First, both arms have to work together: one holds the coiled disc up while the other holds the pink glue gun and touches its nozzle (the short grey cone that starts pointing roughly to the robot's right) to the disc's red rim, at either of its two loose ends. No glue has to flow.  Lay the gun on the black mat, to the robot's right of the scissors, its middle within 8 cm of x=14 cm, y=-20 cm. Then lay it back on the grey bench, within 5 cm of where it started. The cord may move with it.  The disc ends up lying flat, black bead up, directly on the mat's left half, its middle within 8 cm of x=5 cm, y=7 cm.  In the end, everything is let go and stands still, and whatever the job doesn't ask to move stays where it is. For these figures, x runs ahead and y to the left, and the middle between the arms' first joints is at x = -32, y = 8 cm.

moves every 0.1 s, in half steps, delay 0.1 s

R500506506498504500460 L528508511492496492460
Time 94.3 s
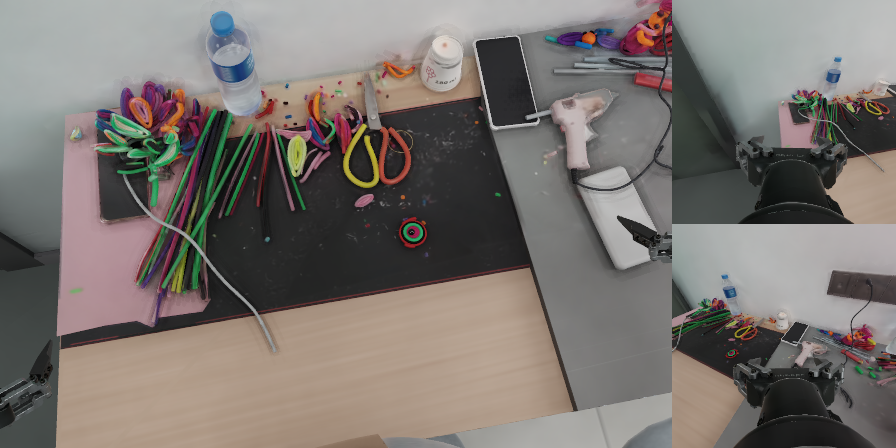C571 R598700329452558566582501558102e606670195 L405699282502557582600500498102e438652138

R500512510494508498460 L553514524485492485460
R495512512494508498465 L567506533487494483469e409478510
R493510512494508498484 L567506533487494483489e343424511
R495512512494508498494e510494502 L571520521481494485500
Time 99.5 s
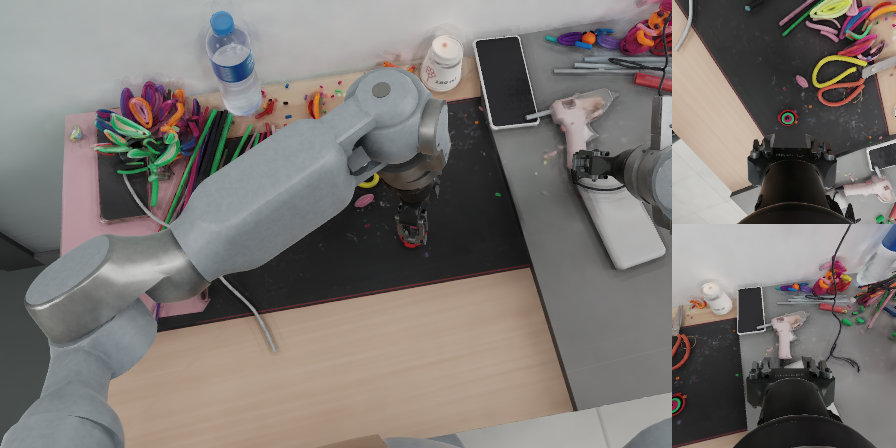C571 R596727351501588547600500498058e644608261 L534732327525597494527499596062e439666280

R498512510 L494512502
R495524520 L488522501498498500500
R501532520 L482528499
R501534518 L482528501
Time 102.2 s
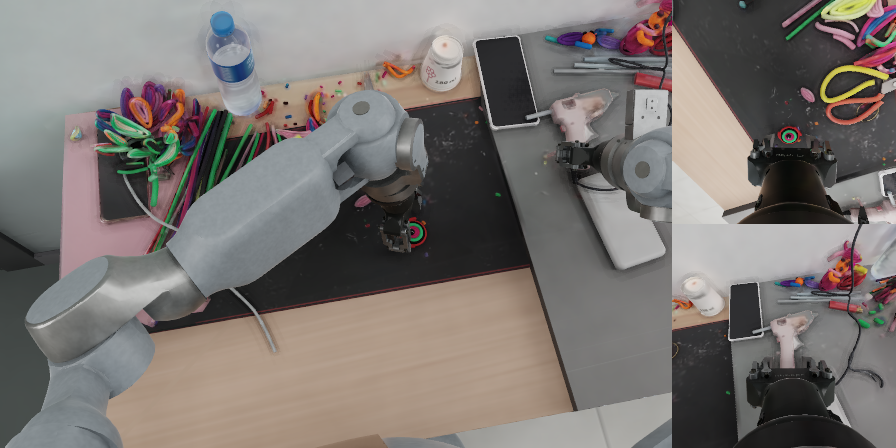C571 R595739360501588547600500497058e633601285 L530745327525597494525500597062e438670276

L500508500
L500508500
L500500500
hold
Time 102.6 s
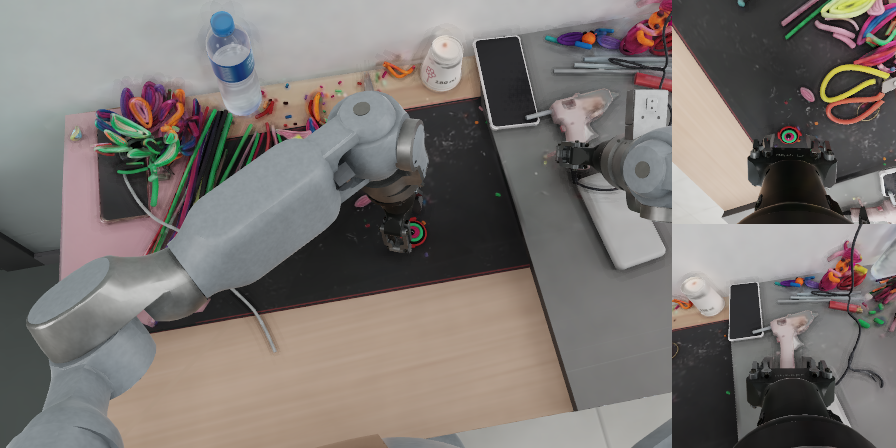C571 R595739360501588547600500497058e633601285 L530745327526596494525499597063e438670275

L500498500
hold
R500500500500500500460 L496500498500500500475
R500500500500500500460 L494500498500500502475
R500500500500500500460 L496500500500500502482
R500500500500500500471 L496502502500500500495
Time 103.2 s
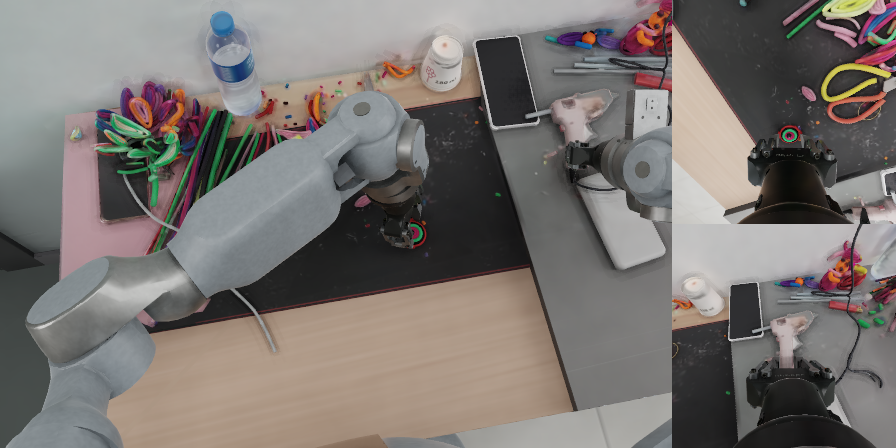C571 R595739360501588547600500497028e633601285 L530745327525596493526500597039e438670275

R500500500500500500472 L496502504
R500500500500500500472 L496502502
R500500500500500500472 L496502502
L496502502
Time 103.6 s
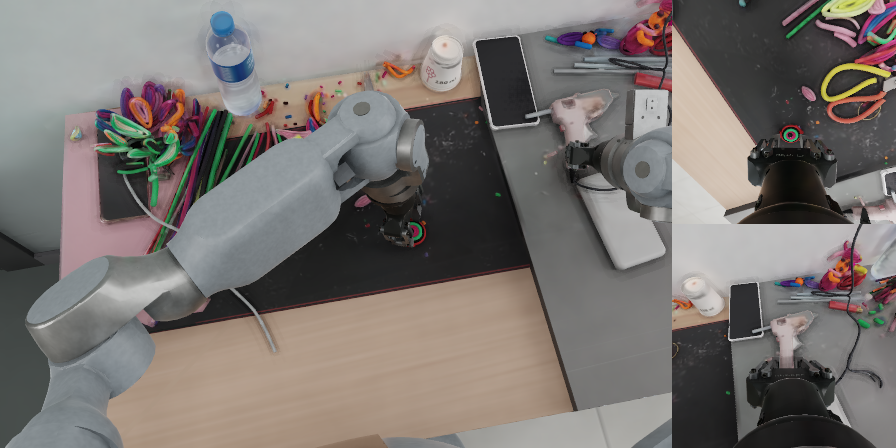C571 R595739360501588547600500497029e633601285 L530745327526596493526500597039e438670276

L496502502
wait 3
L498500500500498502520
L498496500500498502520
L500496498500500500515
L502496496
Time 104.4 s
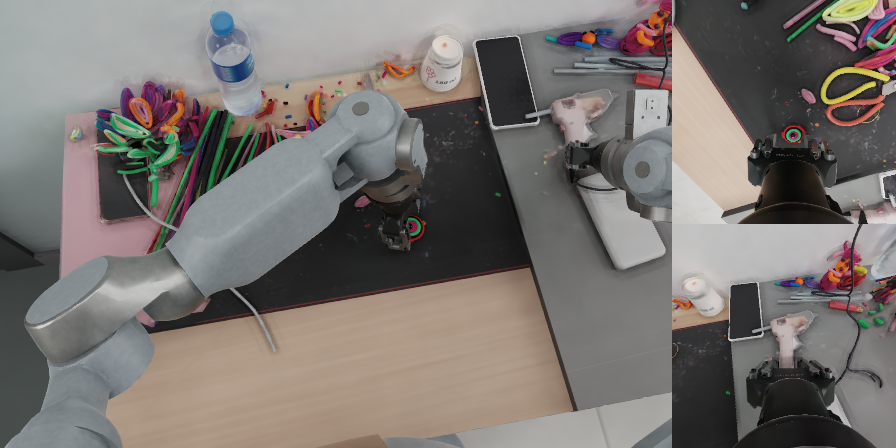C571 R595739360501588547600500497029e633601285 L529745327525597494524500597058e438670276

L502494500500500500500
L498496502500496500500
L496496506500494498500
L498494504
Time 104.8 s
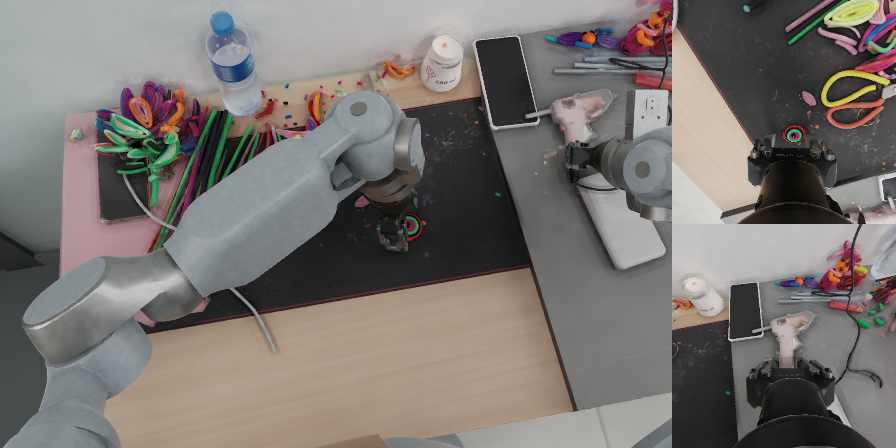C571 R595739360501588547600500497029e633601285 L528745328525597495522500598058e437670275

L504496500
L506498496
L506498496
L506498496
L506498496
L506498496
L506498496
L504498496
L504498498
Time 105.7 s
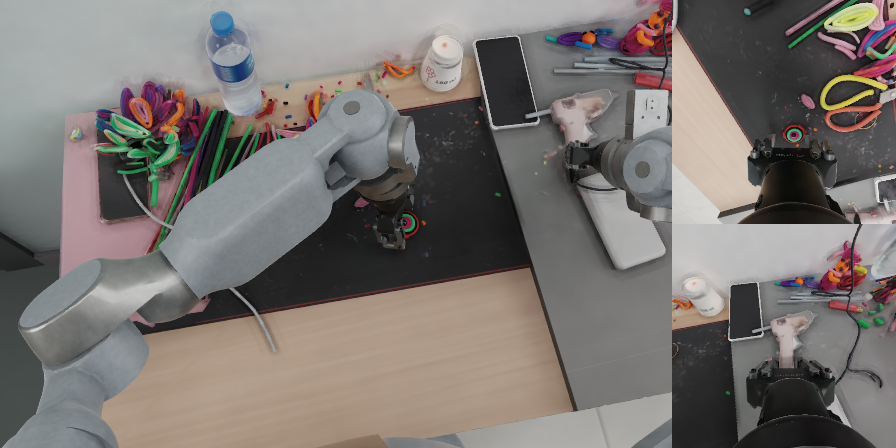C571 R595739360501588547600500497029e633601285 L528745328525597495521500598059e437671275

hold
hold
hold
hold
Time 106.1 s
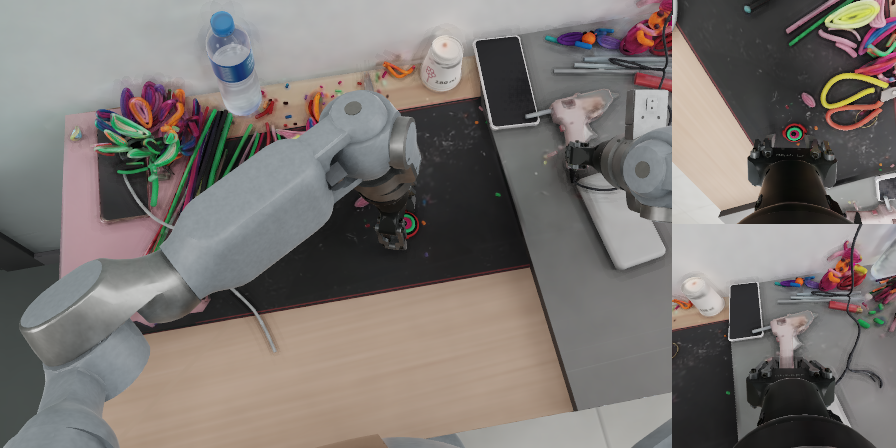C571 R595739360501588547600500497029e633601285 L528745328526597494522500598059e437671275

L500496502
L500492504
L501492512500492500500
L503492518500486500500
L501496514500488500500
L494502508500490502500
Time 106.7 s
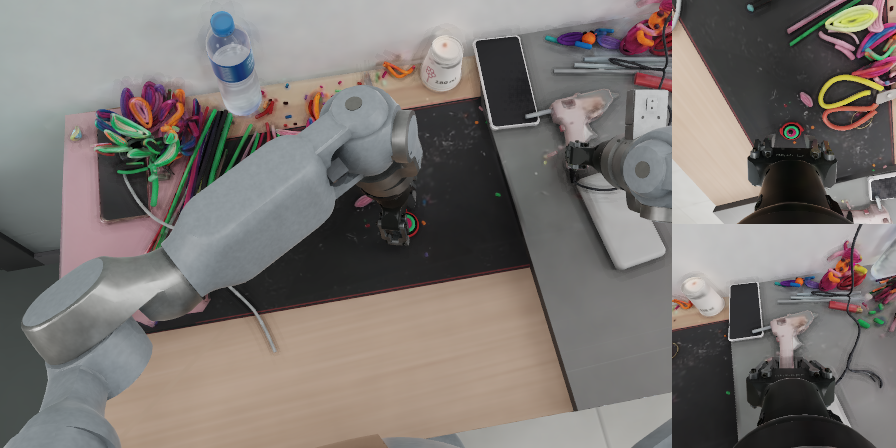C571 R595739360501588547600500497029e633601285 L529744330526596496516500599059e438671275

L490504506500488502500e501516484
L488504505500486500500e499520480
L496504500500490498500
L498506502
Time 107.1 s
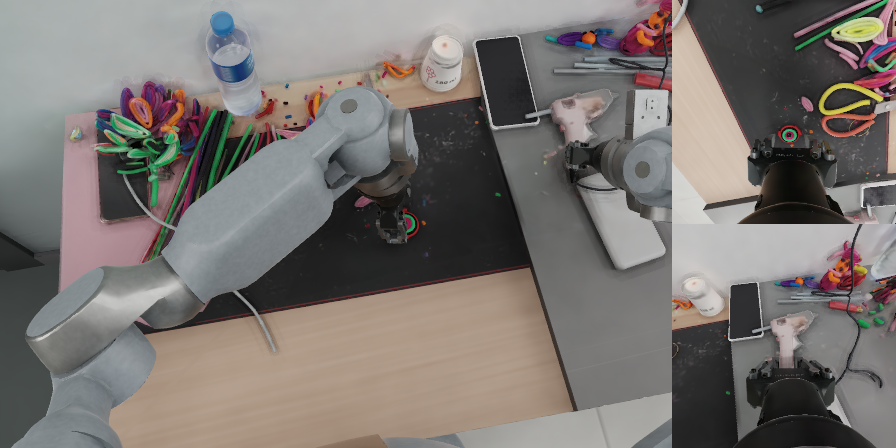C571 R595739360501588547600500497029e633601285 L527744331526597498508500600059e438673273

L498504502
hold
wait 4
L496502500
L494502500500496500500
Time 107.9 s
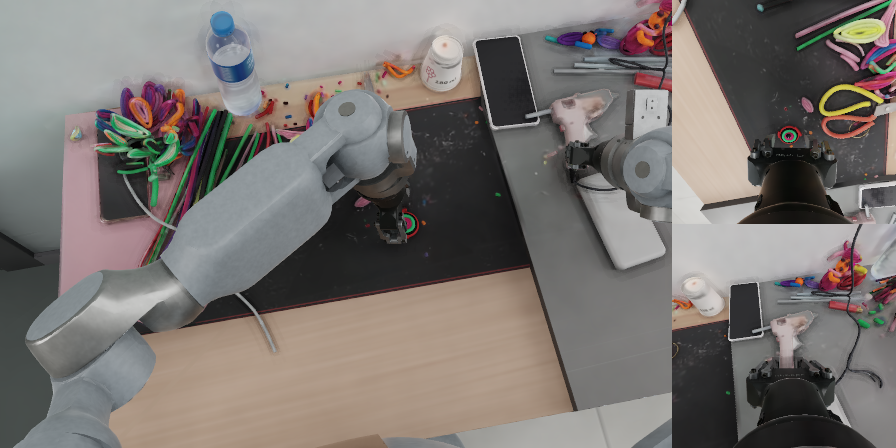C571 R595739360501588547600500497029e633601285 L527745331526597498508500600059e438673272

L496502500
hold
hold
hold
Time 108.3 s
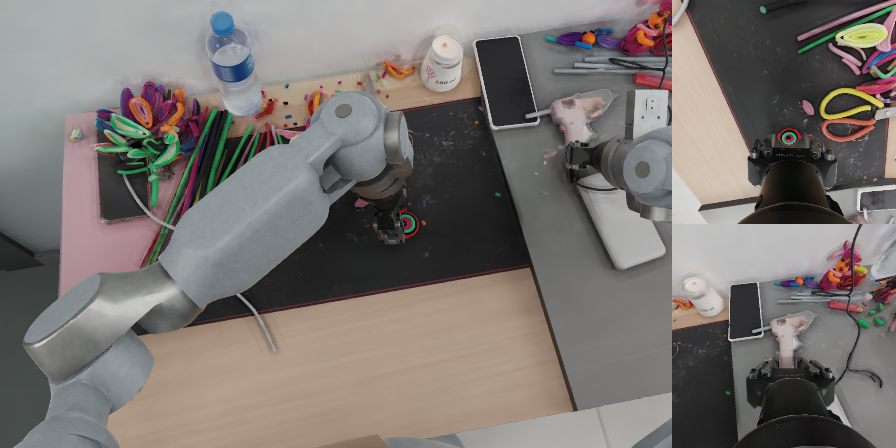C571 R595739360501588547600500497029e633601285 L526745331526597499506500600059e437674272

L502500500500500500479
L500500500500500500479
L500502500500500500484
L500502500500500500495
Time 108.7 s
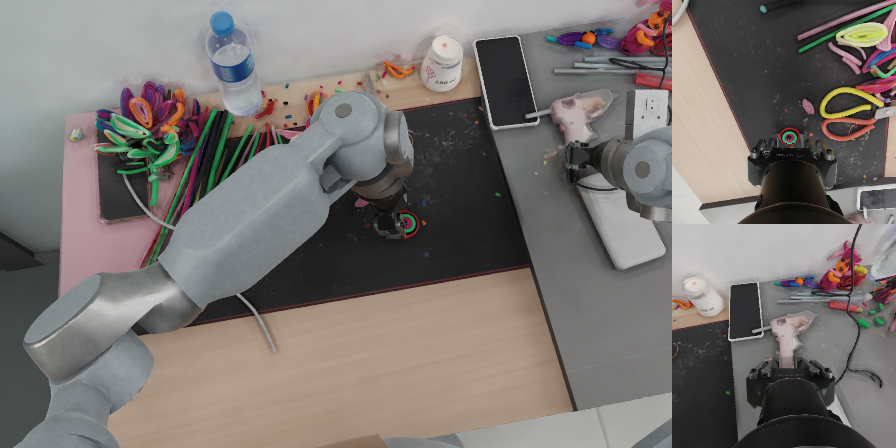C571 R595739360501588547600500497029e633601285 L527745331526596499506500600042e437674272

hold
hold
L500500500500500500514
L500498500500500500511
L500498498500500500508
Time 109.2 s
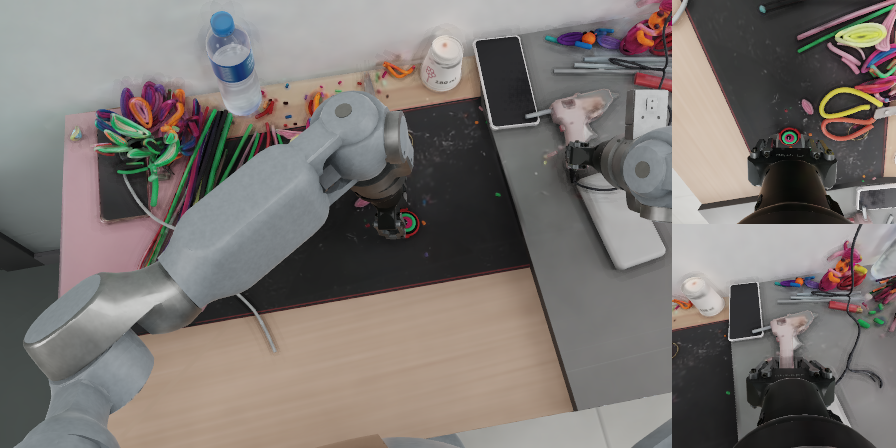C571 R595739360501588547600500497029e633601285 L527745331526596499506500600052e437674272

L504498498
L504500498
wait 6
L504500498
hold
hold
hold
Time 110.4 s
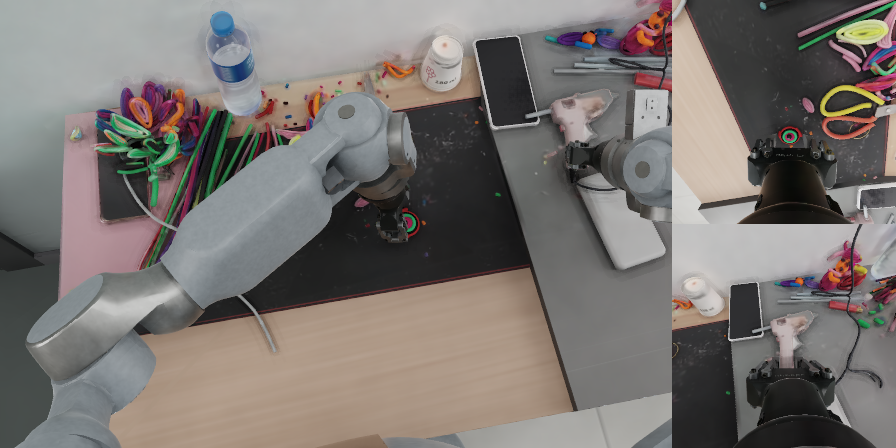C571 R595739360501588547600500497029e633601285 L527745331526596499506500600052e438674272

hold
L500502500500500500485
L500502500500500500485
L498502502500500502489
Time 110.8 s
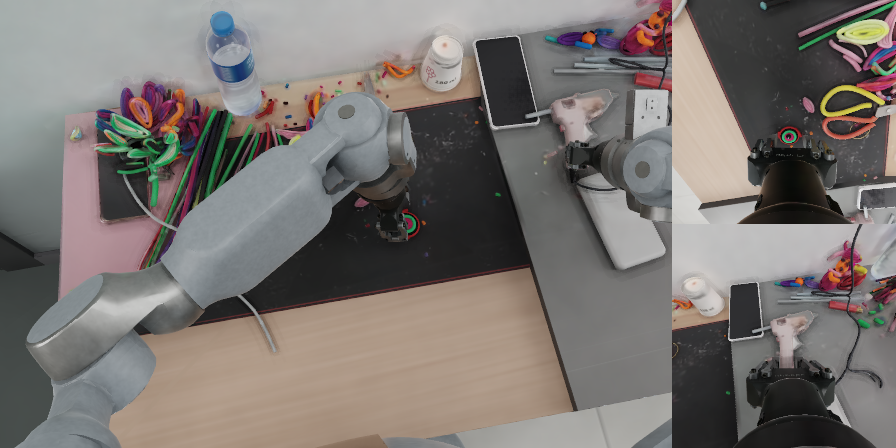C571 R595739360501588547600500497029e633601285 L528745331526596499506500600043e438674272

L498502502500500502495
L498502502500500500495
L498502502500500500495
L498502502500500500505
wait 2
R500478500 L498482500502506500500
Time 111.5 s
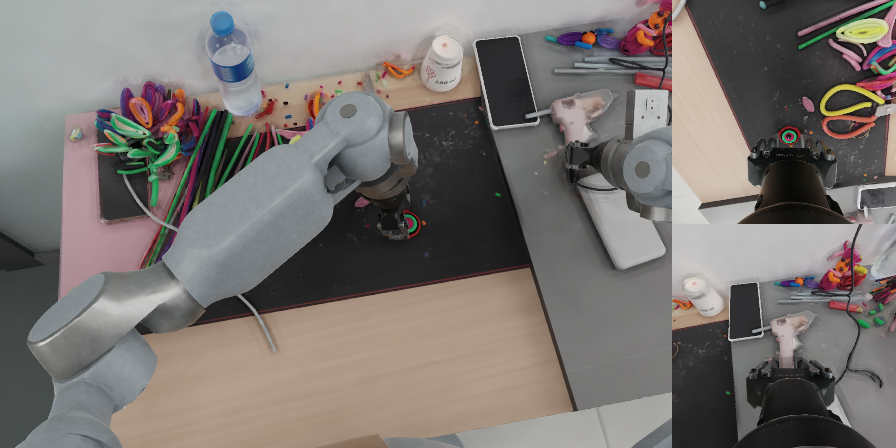C571 R595739360501588547600500497029e634600284 L528745331526597499506500600043e438673272

R500454500 L498460500504512500500
R494444500502488500490 L500458504508526500500
R488450497502476500490 L504468504510536498500
R488466493500474502490 L502480500510538498500
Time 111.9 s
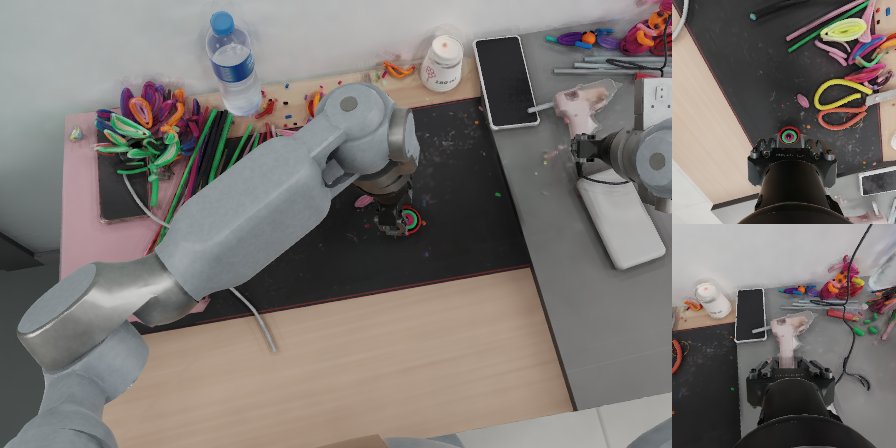C571 R594731359498589546600499506029e637599277 L527740331526597499522496597043e436670275

R488474495502472502490 L500480502510538498500
R490482494502472502490 L502478504510538498500
R490486492500472502490 L502478504512538499500
R492488496500472500490 L502480504512538499500
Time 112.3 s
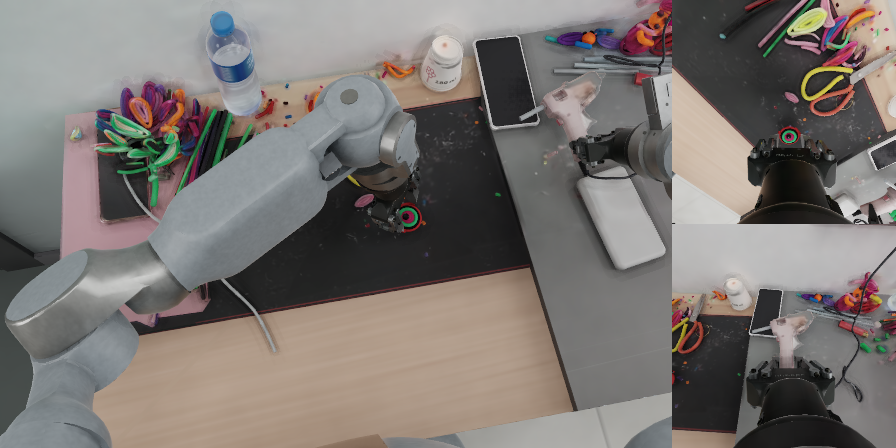C571 R591727357487589545596501528029e641600269 L528737331526596499548488587043e434667278

R494488498500472500490 L504480506512540497500e487472519
R492488496500472500490e507502484 L504478508512538497500e487470521
R494490496502472500490 L500480510512538499500
R492492496502472500490 L504482508512538499500
